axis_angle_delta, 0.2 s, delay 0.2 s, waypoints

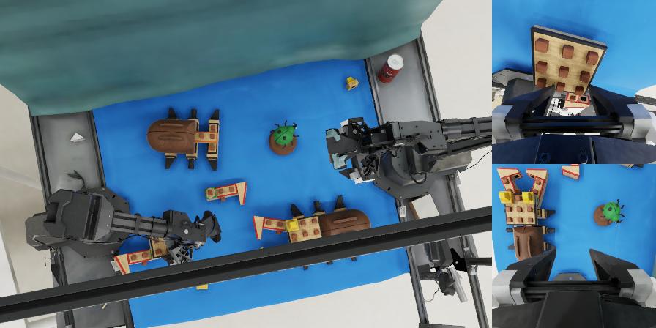R 9 -229 277, 4 34 -94, 100 1 4, 54. L -107 280 76, 0 59 -81, -97 -21 -16, 54. Camera -193 47 1399, 20 -3 -98, -18 -98 0

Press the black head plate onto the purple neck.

right position: 0.1 0.6 -0.8; rotation: -0.97 -0.01 -0.26 1.8; gripper: 5.6
left position: -0.2 -1.0 2.0; rotation: 0.29 0.79 -0.54 0.3; gripper: 5.3
